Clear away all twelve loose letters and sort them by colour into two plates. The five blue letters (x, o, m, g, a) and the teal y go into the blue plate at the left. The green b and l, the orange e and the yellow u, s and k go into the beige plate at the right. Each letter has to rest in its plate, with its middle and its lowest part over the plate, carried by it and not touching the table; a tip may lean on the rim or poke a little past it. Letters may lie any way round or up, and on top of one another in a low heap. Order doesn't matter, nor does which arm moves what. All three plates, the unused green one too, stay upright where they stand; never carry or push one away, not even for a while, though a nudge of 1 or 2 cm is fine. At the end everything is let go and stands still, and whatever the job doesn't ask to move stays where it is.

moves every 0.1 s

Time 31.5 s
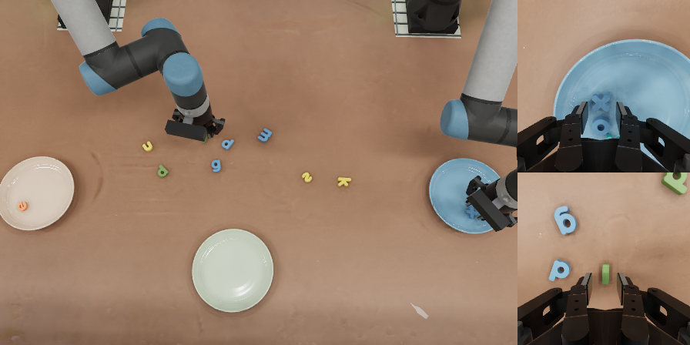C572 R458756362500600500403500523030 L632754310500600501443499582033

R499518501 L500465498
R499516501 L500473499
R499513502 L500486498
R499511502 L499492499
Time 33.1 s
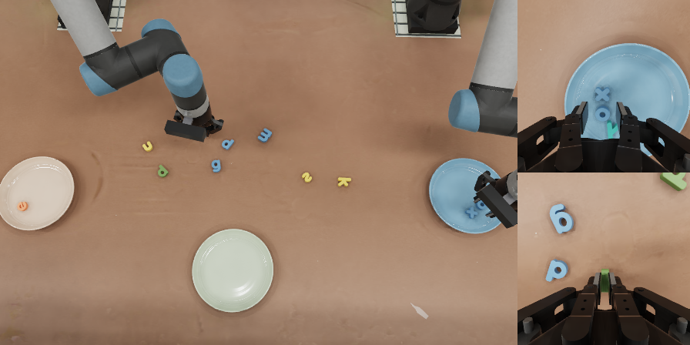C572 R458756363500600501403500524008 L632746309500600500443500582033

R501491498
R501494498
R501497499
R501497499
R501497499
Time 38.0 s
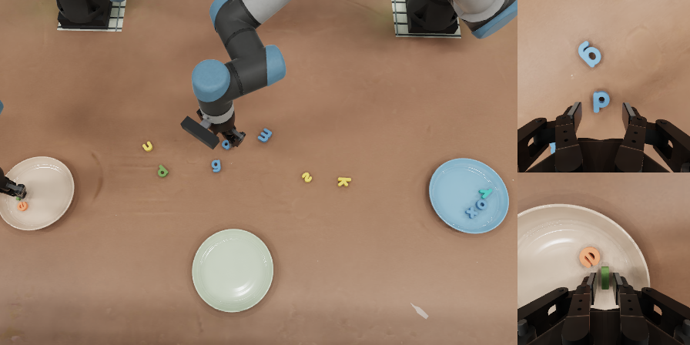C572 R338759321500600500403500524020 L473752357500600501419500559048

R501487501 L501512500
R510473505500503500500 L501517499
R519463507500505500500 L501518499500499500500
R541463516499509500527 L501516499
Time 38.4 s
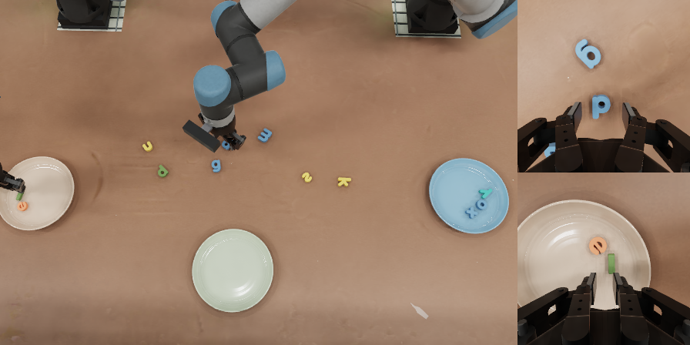C572 R341752323500600501404500527020 L473757357500600501419500559048

R557470523499511500527 L501513499
R572482530499515500526 L501509499
R575489530499516500514 L501507499
R577496531499518500500 L501503499
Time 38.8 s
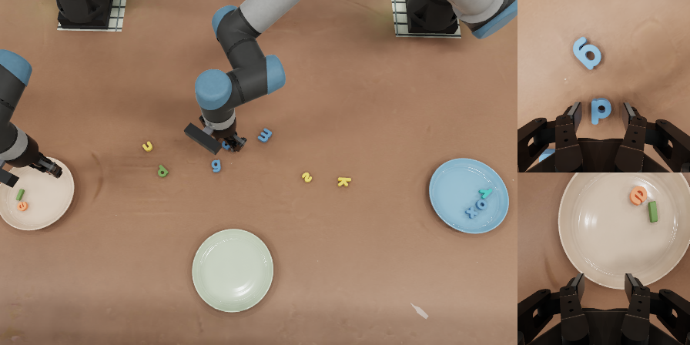C572 R364745333500600501410500543047 L473761357500600501419500558048

R576497531500519500500
R576497532500520500500 L501500499499500500460
R576497532500519500500 L501500499499500500460
R576501532499518500500 L500500499500500500460
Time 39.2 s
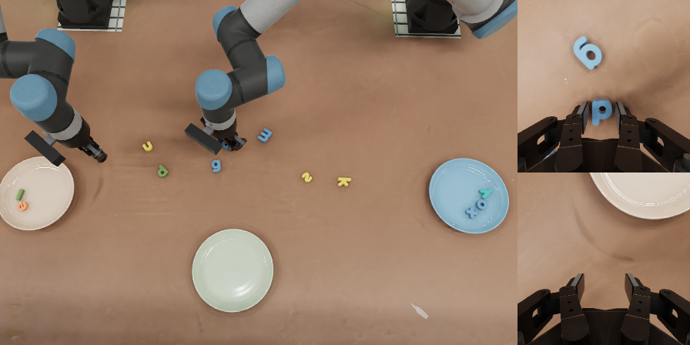C572 R395745346500600501424499565048 L474762357500600500419500558027

R575504531499517500500 L500498499500500500468
R563511526499516500500 L500495499500500500479
R552516521499514500500 L500493499500500500478
R530519513500511500500 L499484500500500500478
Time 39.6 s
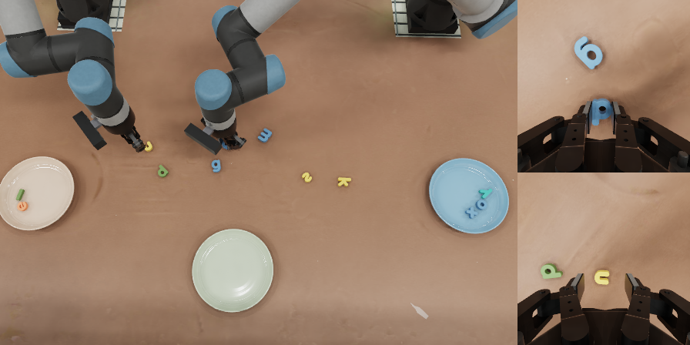C572 R416750354500600500438500579048 L474761357501600501419500558021

R517518507500508500500 L499478500
R504510502500504500500 L499478499
R502505501 L498483499
L498490499
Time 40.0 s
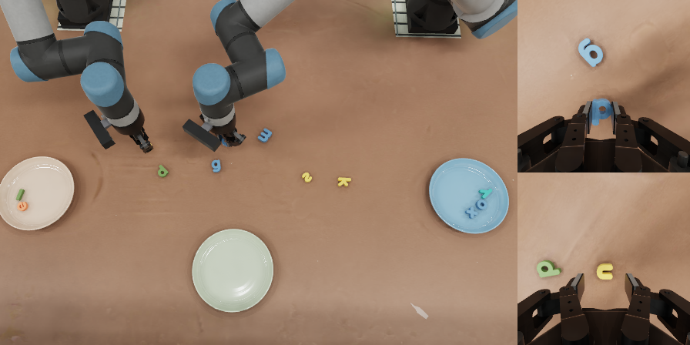C572 R419753355500600500443500582048 L474755357501600501419501558021

L499493499
L499495499
L499495499
L499496499
L499496499
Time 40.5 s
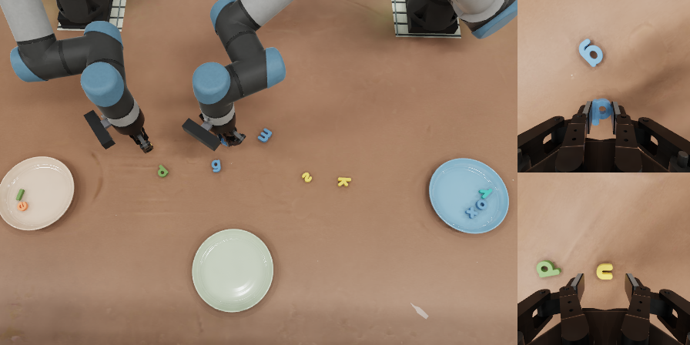C572 R419753355500600500443500582048 L474755357501600500419500558021

L499497500
L499498500
hold
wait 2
R501505500 L502493499
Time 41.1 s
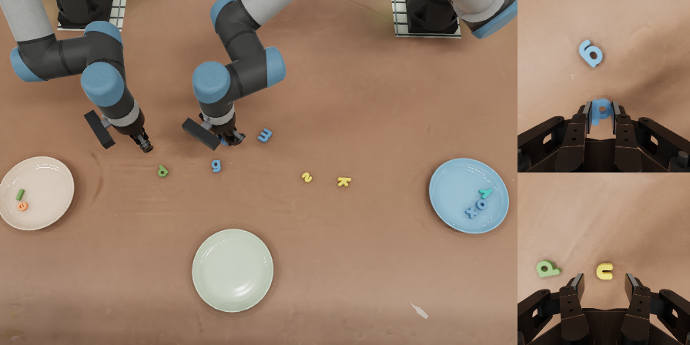C572 R419753355500600500443500582048 L474754357501600500419500558021

R501511501 L504487499
R501517501 L520480497
R500518501 L536478495
R500517500 L560482491
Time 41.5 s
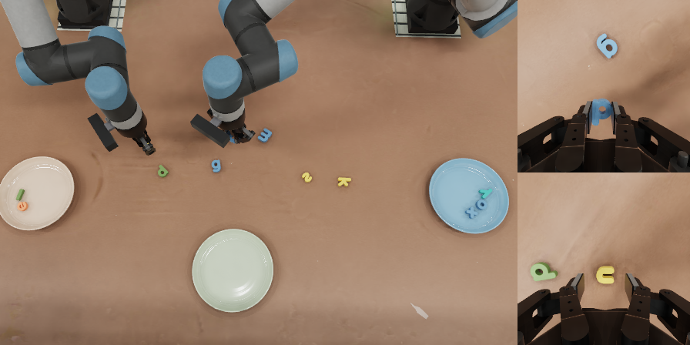C572 R419758355500600500443500582048 L482747356500600500419500558021

R500514501 L572487488
R500511501 L582495487
R499508501 L582498487
R499505500 L583501487
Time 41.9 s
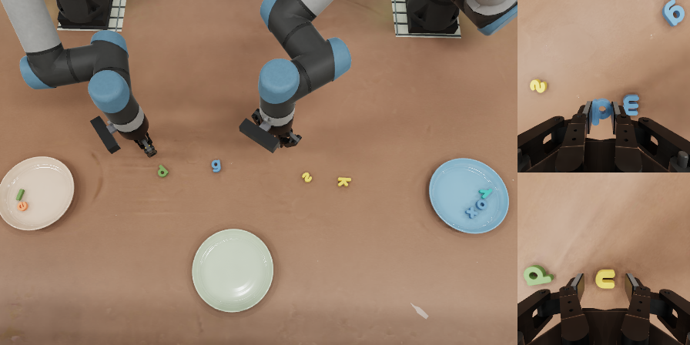C572 R419761356500600499443500582048 L511744351500600500419500558021

R500503500 L583501487
R500502500501500500460 L583501487
R500502500501501500460 L582501487
R499501500501501500460 L582501487
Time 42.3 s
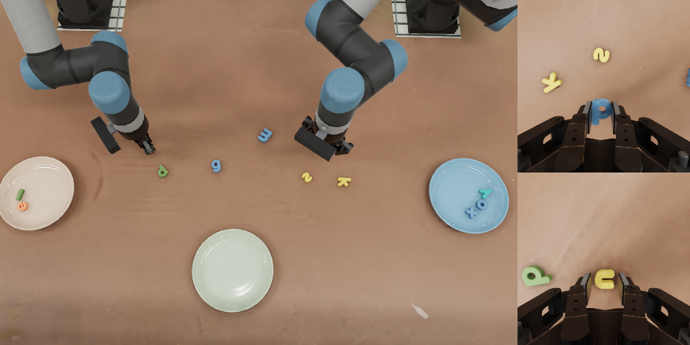C572 R419762356500600500443500582026 L540744346500600500419500558021

R500501500500500500468 L583501488
R500497499500500500479 L583501488
R500493499500500500479 L583501488
R500486500500500500479 L583501488
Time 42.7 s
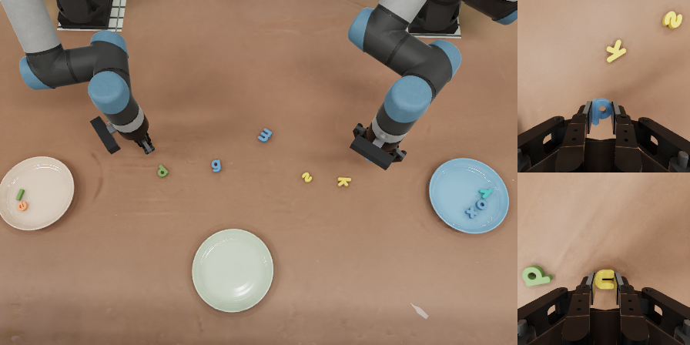C572 R419761356500600501443499582021 L570744341500600500419500558022

R500480500 L583501488
R500480499 L583501488
R500484498 L583501488
R500491498 L583502488
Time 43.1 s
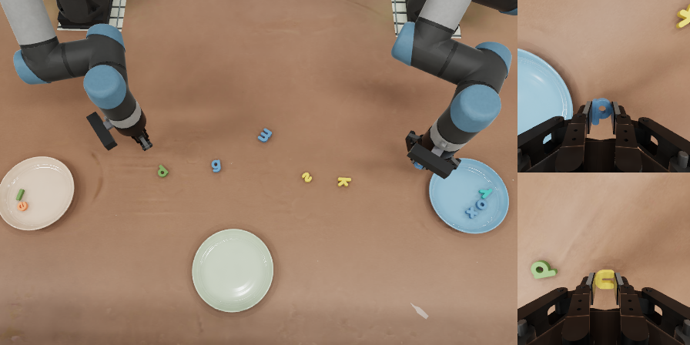C572 R419756356500600501443499582021 L600744336500600500419500558022

R500495498 L582503488
R500497499 L576512489
R500497499 L571520490
R500497499 L551528493
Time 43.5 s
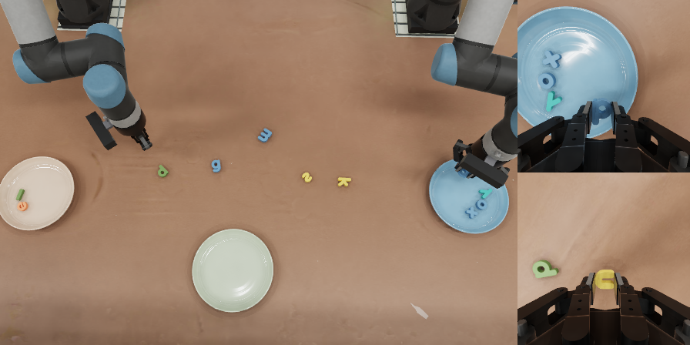C572 R419755356500600501443500582021 L627748332500600500419500558022

R500497499 L535530496
R500498499 L515528499
L509524501
L503517502
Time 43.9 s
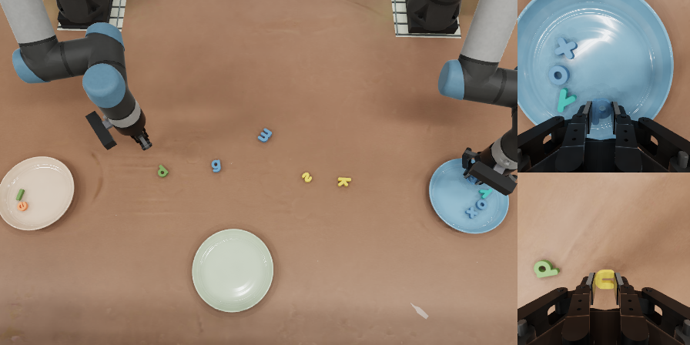C572 R419755356500600500443500582021 L633756331500600499419501558022

L502513502
L501508502
L501506502
L501505503501500500514
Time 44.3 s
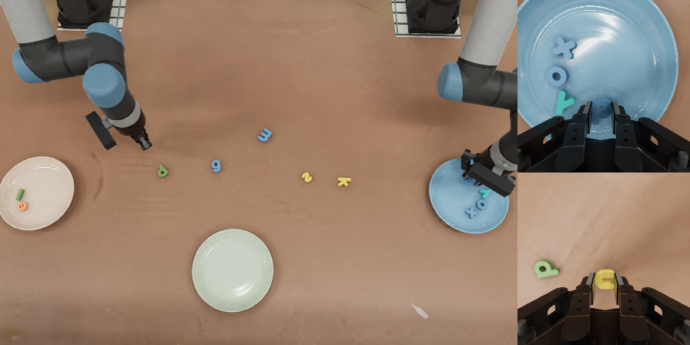C572 R419755356500600500443500582021 L633757331500600500419500558022

L501504503501500500512
L501503502500500500512
L501501501500500500506
hold
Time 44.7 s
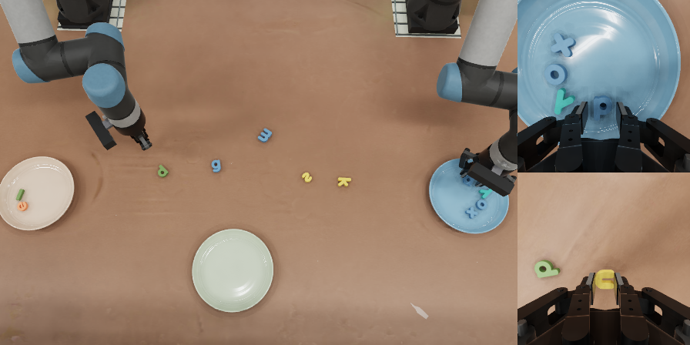C572 R419755356500600500443500582021 L634758331500600500419500558033

hold
hold
hold
R499494499 L499494499
R497488499 L498489500
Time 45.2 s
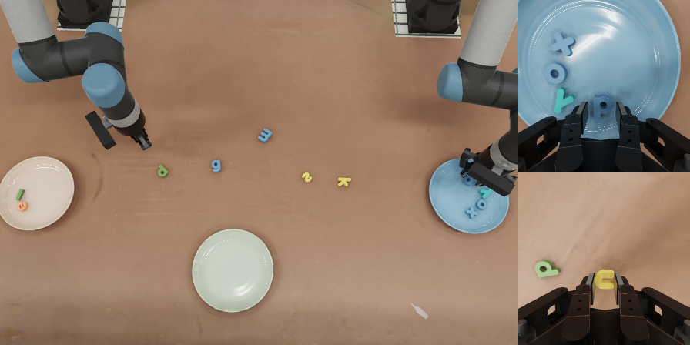C572 R419754356500600500443500582021 L634758331500600500419500558033

R485479490 L489476500500499500500
R473475483 L480467501500498500500
R454478469 L457465501499496500514
R443484463 L442471502499495500514
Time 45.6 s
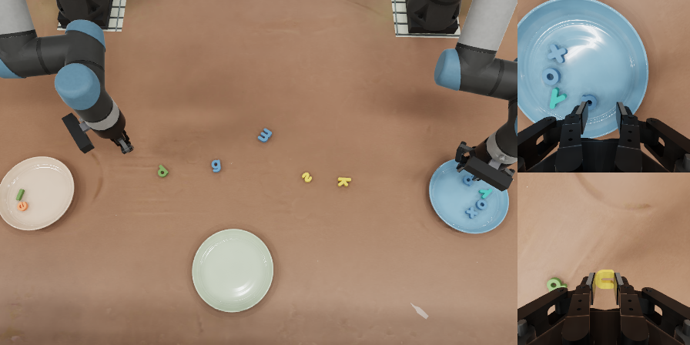C572 R410746350500600500443500582021 L628749332501600501417500556034

R434493457 L427483503499493500513
R433498457 L424490503500493500500
R433502456 L421496504500492501500
R433502456 L421497504500491501500
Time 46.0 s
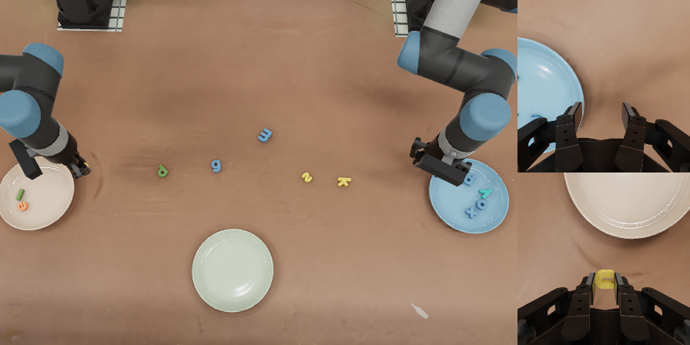C572 R383743332500600500443500582021 L597745334500600501412500548047

R433505457 L422499505499490500500
R433507457 L421499504499490500500
R440517462 L421499504500489500500
R446525465 L421499504500489500500
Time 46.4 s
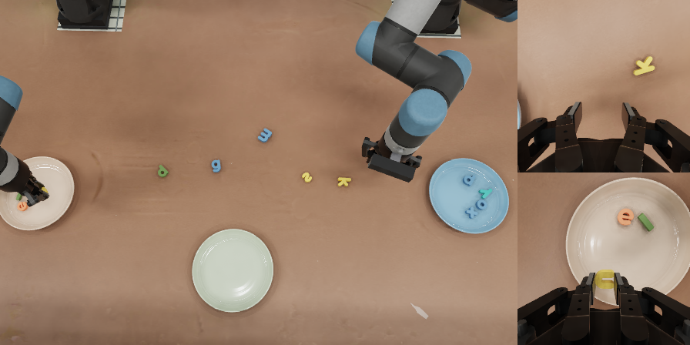C572 R359746317500600499443500582021 L569745335500600500406500535047

R464533477 L421499505500488500500
R477534485 L422499505500488500500
R491529495 L422500505500488500500
R495523497 L421500506500488500500
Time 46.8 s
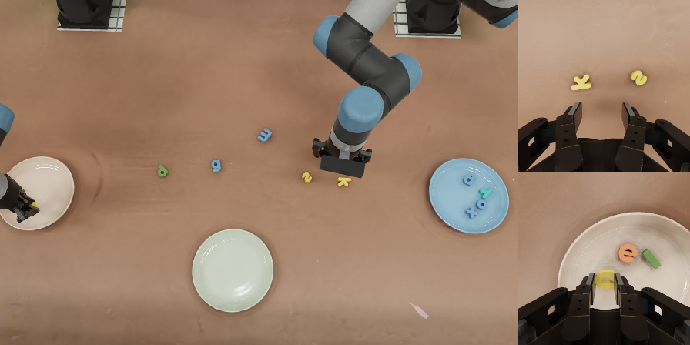C572 R351756311500600500443500582021 L541744337500600500402500520047

R499516500 L421500506500489500500
R500513501 L421500506500489500500
R500508502 L422500505500489500500
R500507502 L421500506500489500500
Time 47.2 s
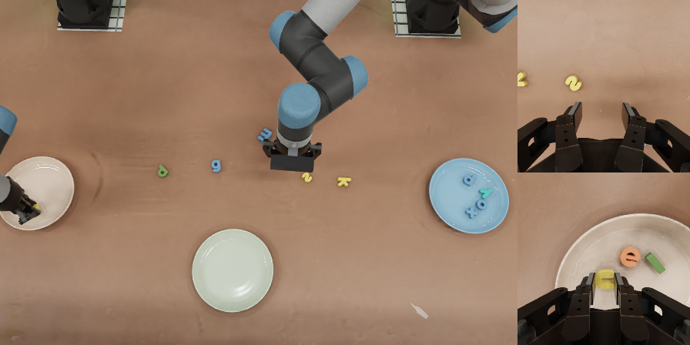C572 R351758311500600499443500582021 L516745339500600500400500508047

R501505502501500500514 L422500505500490500500
R501505502501500500512 L421501506500490500500
R501505502501500500512 L423503506500491500500
R501504502501500500506 L424506506500492500500
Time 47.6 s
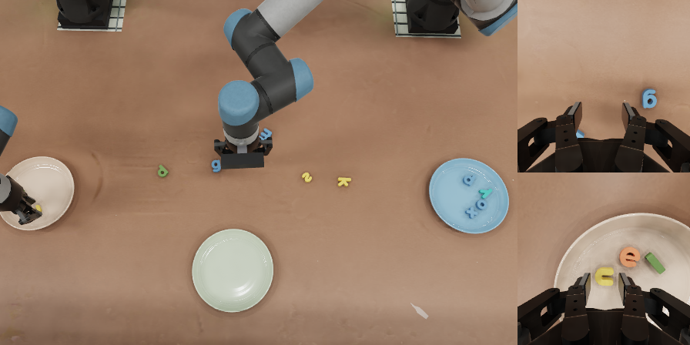C572 R351759311500600500443500582033 L484745340500600500400500494047

R501503501 L437512505500493500500
R501502501 L448516504500494500500
L470517504500495500500
L483516503500497499500
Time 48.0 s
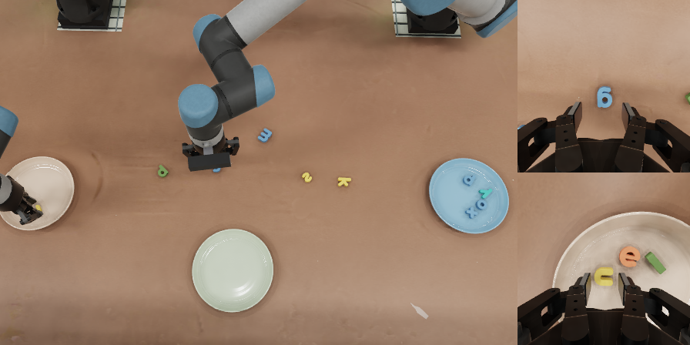C572 R351759311500600500443500582033 L468750341500600500401500487047

L495509502
L497504501
L499500501
L499500502
L499500502
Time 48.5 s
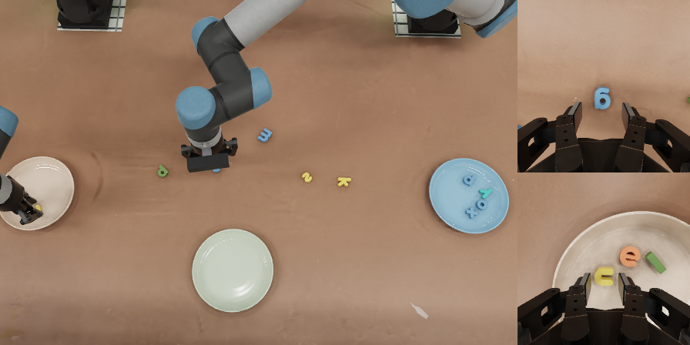C572 R351759311500600500443500582033 L467752342501600500401501486047

hold
hold
hold
R500494500 L500505500
R500488500 L500511500
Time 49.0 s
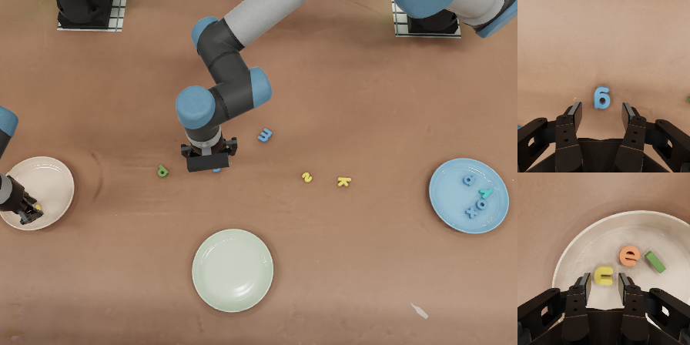C572 R351759311500600501443499582033 L467753342501600500401501486047

R500473500 L500517500
R499462499 L500519500
R499463498 L500517501
R499471497 L500514501
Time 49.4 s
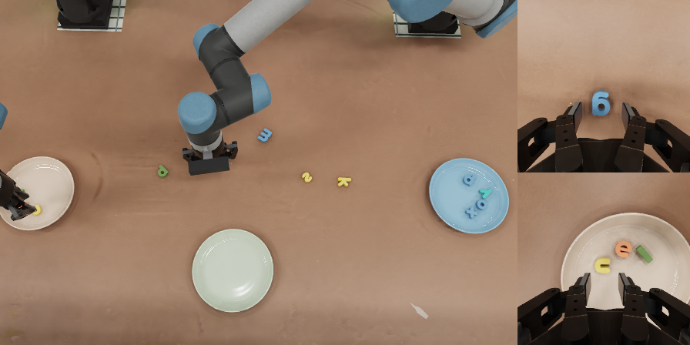C572 R351749312500600502443499582033 L467759342500600500401500486047

R499484498 L501510501
R499490498 L501508500
R499495498 L501505500
R499495498 L501504500
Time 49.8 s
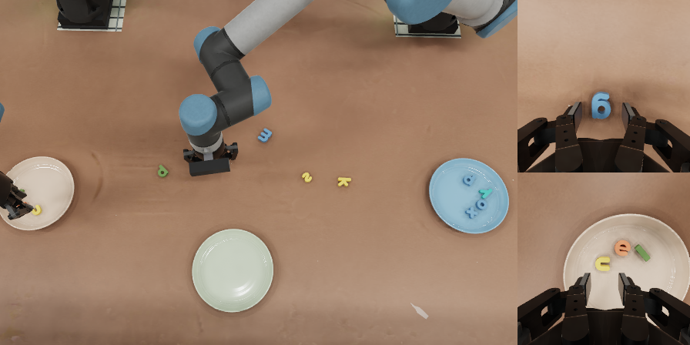C572 R351747312500600501443499582033 L467761342501600500401500486047

R499495498 L501502500500500501460
R499496498 L500502500500500501460
R499497499 L500501500500500500460
L500499499500500500469
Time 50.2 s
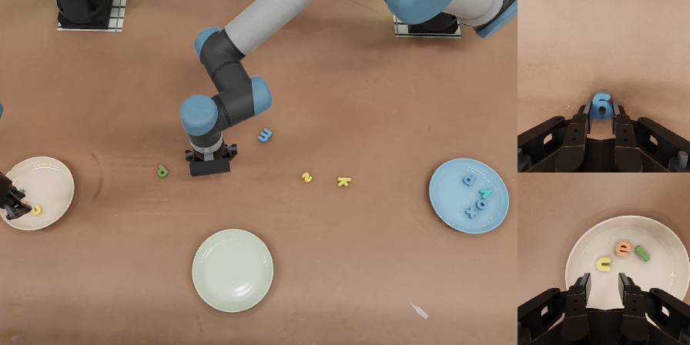C572 R351746311500600501443499582033 L467761342500600500401500486021

L501496499500500500479
L500493500500500500479
L500485500500500500479
L499479499
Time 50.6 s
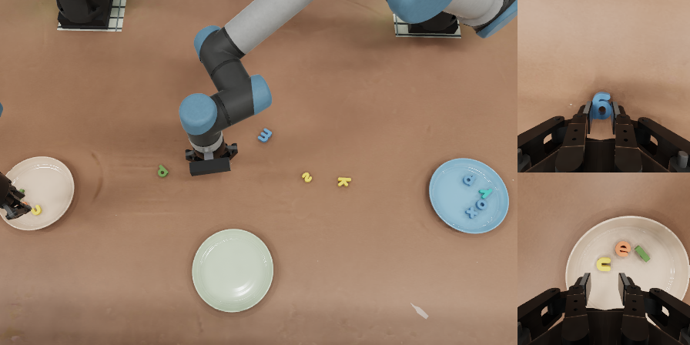C572 R351746311500600501443499582033 L467759342501600500401501486021

L499479499
L499482499
L499489499
L499492499
